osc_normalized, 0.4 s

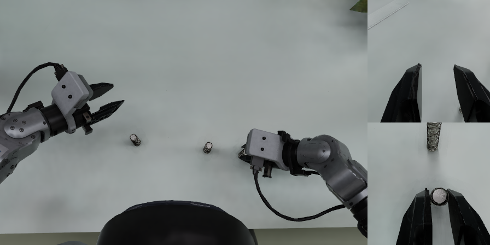R 205 -122 41, 14 64 -75, 98 -20 1, 17. L 295 137 146, 52 -73 -44, -81 -59 1, 32. Camera 99 7 718, 24 0 -97, 0 -100 0

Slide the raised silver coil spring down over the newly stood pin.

[-0.009, -0.005, 0.009, 0.000, 0.000, 0.000, 0.21, 0.000, 0.000, 0.000, 0.000, 0.000, 0.000, 0.20]
